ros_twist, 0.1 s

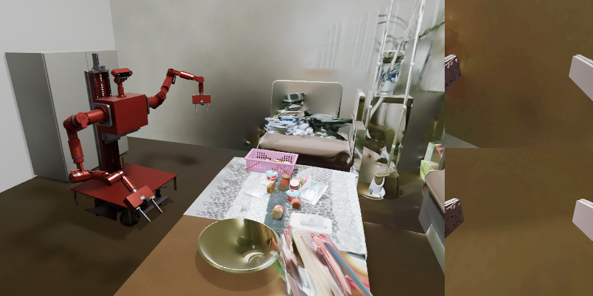R 611 -405 -67, 74 0 -67, -1 -100 0, 94. L 230 772 226, 7 -9 -99, -76 -65 1, 94. Base. Head 0 32. Camera 1583 -1480 847, -43 84 -34, 89 45 0

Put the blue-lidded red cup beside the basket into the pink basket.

right_twist: {linear: {x: 0.000, y: 0.000, z: 0.000}, angular: {x: 0.00, y: 0.00, z: 0.00}}
right_gripper: {position: 0.094}
left_twist: {linear: {x: 0.000, y: 0.000, z: 0.000}, angular: {x: 0.00, y: 0.00, z: 0.00}}
left_gripper: {position: 0.094}
cmd_vel: {linear: {x: 0.049, y: -0.012}, angular: {z: -0.06}}
head: {pan: 0.00, tilt: 0.00}
